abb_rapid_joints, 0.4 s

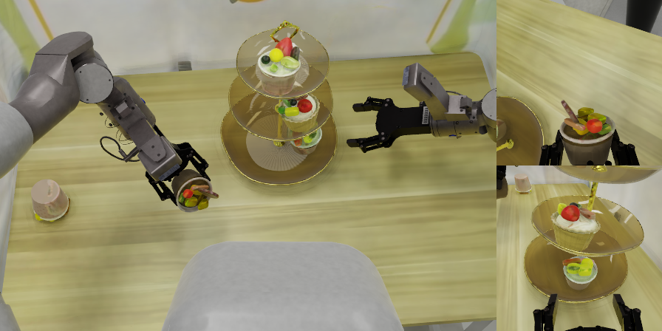R joints 60 45 -70 -44 49 -16 66, 569 -224 108, 29 85 -44, 95 -29 8, 70. L joints -102 25 130 -62 -44 -47 -66, 443 89 138, -31 -46 -83, -49 83 -27, 56. Camera -79 27 1047, 52 -4 -85, -7 -100 0
T_ROB_R: MoveAbsJ [59.5,44.9,-70.5,-43.9,48.8,-15.6,66.3], vmax, fine, tool0;
T_ROB_R: g_MoveTo 69.7;
T_ROB_L: MoveAbsJ [-102.2,25.1,129.7,-62.4,-44.5,-46.9,-65.9], vmax, fine, tool0;
T_ROB_L: g_MoveTo 56.0;

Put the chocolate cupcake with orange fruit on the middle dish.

T_ROB_R: g_MoveTo 70.2;
T_ROB_L: MoveAbsJ [-96.2,26.1,126.3,-54.2,-57.9,-44.9,-67.2], vmax, fine, tool0;
T_ROB_L: g_MoveTo 15.5;
